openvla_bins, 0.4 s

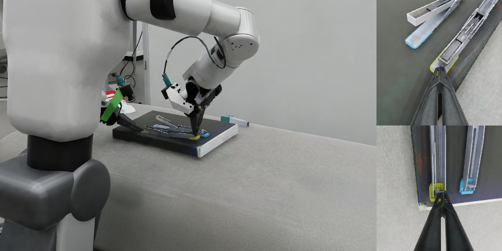R 15 10 1191, -5 76 65, 55 -52 66, 0. L -128 8 1292, 85 49 17, 1 31 -95, 0. Camera 424, 0 -95 -30

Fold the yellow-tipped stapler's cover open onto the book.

128 129 129 128 128 128 0 128 128 128 128 128 128 1
